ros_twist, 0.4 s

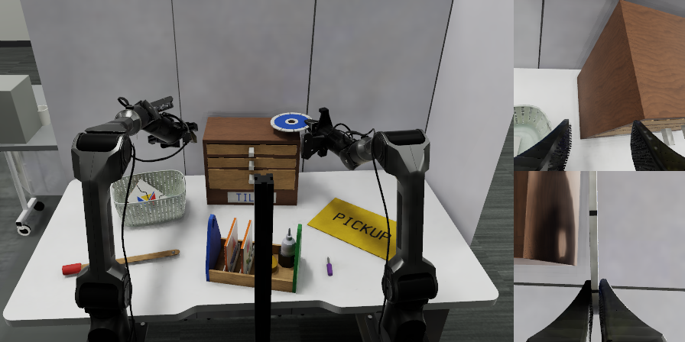R 552 -169 262, 91 42 -3, 1 4 100, 4. L 508 187 237, 63 -39 -67, -17 -91 37, 46. Camera -657 28 870, 84 -3 -54, -4 -100 0

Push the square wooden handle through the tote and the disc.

right_twist: {linear: {x: -0.114, y: 0.070, z: 0.049}, angular: {x: -0.26, y: 0.09, z: 0.12}}
right_gripper: {position: 0.000}
left_twist: {linear: {x: -0.038, y: 0.095, z: -0.047}, angular: {x: -0.09, y: 0.20, z: 0.37}}
left_gripper: {position: 0.045}
